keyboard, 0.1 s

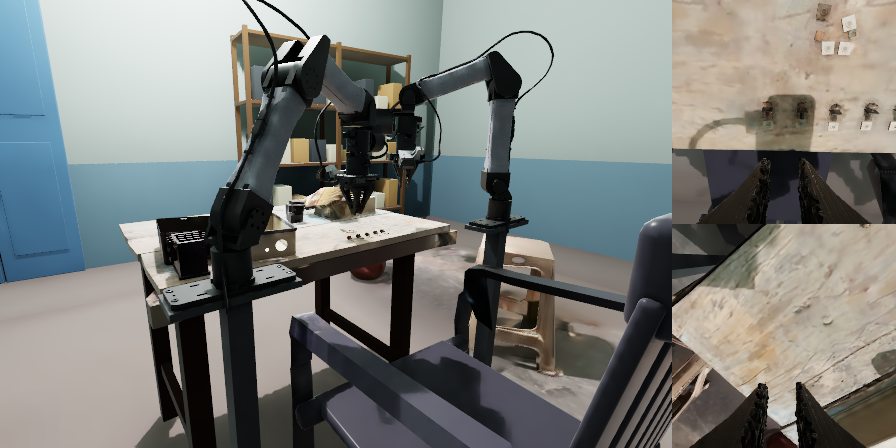R 205 118 1043, -1 100 1, -100 -1 -1, 19. L 53 166 872, -1 100 -1, 81 1 59, 19. Camera 245, 0 23 97, 100 0 0

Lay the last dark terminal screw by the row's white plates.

L> x1
